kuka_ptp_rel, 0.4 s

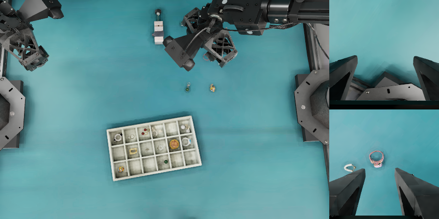R joints -25 13 20 0 57 -62, 156 -124 62, 0 0 -100, 79 61 0, 31. L joints 43 -22 49 0 64 7, 139 314 109, -1 1 -100, -81 -59 0, 63. Camera -152 -8 794, 20 0 -98, -2 -100 0

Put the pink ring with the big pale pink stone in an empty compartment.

R: PTP_REL {A1 -0.52, A2 0.91, A3 0.76, A4 0.37, A5 -1.66, A6 -0.72}
R: GRIP(32.3)
L: GRIP(63.5)
